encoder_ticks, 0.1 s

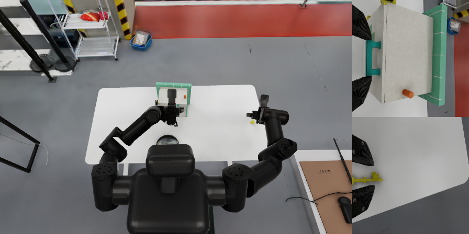R joints -51 -52 46 -51 -69 49 -2, 575 -542 27, 49 -9 -87, -17 -99 0, 36. L joints -48 17 -49 -99 100 42 86, 544 -1 178, 65 -3 -76, -3 -100 2, 63. Camera -122 -30 1256, 49 1 -87, 1 -100 -1
1463,1455,2576,1464,1264,2609,2022,36,1507,2242,1488,917,3190,2522,3021,63

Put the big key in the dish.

1456,1471,2584,1494,1279,2597,2034,36,1506,2240,1490,919,3188,2519,3019,22
